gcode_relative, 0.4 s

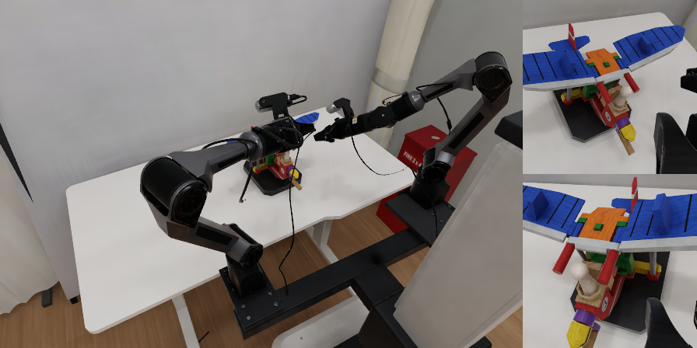R 284 -107 221, 68 43 -59, 38 -90 -21, 26. L 207 77 344, 69 -46 -55, -41 -88 22, 15. Camera -392 449 840, 66 -33 -68, -45 -89 0

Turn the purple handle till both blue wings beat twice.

T1 G91 G1 X-0.3 Y1.7 Z-0.1 A0.0 B0.1 C0.4 S25.7
T2 G91 G1 X0.0 Y0.0 Z0.0 A0.0 B0.0 C0.0 S15.3
